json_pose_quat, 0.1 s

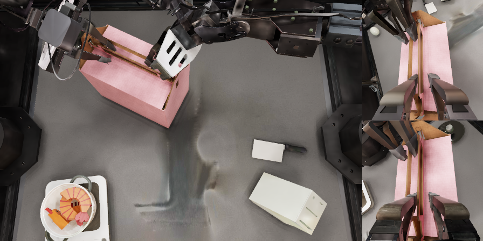R 142 55 217, 10 67 -73, 85 -44 -29, 15. L 157 144 214, -8 -66 -74, -84 44 -30, 15. Camera -107 -8 698, 24 1 -97, -1 -100 -1
{"right": {"position": [0.142, 0.055, 0.217], "rotation": [0.294, -0.819, -0.442, -0.218], "gripper": 0.015}, "left": {"position": [0.157, 0.144, 0.214], "rotation": [0.207, 0.439, -0.824, 0.293], "gripper": 0.015}}

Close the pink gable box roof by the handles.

{"right": {"position": [0.148, 0.054, 0.242], "rotation": [0.294, -0.816, -0.443, -0.226], "gripper": 0.016}, "left": {"position": [0.149, 0.142, 0.235], "rotation": [0.215, 0.436, -0.823, 0.293], "gripper": 0.016}}
